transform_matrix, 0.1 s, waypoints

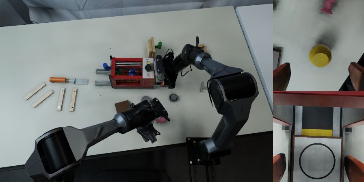R 346 -191 43, 6 33 -94, 99 -16 1, 74. L 128 -59 76, 0 0 -100, -91 -41 0, 77. Camera 6 -2 869, 32 -7 -94, -14 -99 2
right matrix: 0.149 0.987 0.059 0.346 0.932 -0.160 0.327 -0.191 0.332 0.007 -0.943 0.043; gripper: 0.074
left matrix: 0.410 -0.912 -0.003 0.128 -0.912 -0.410 0.001 -0.059 -0.002 0.003 -1.000 0.076; gripper: 0.077

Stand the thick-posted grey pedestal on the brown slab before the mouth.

right matrix: 0.147 0.987 0.065 0.345 0.927 -0.161 0.338 -0.197 0.344 0.011 -0.939 0.054; gripper: 0.073
left matrix: 0.408 -0.913 0.002 0.128 -0.913 -0.408 -0.005 -0.059 0.006 0.000 -1.000 0.076
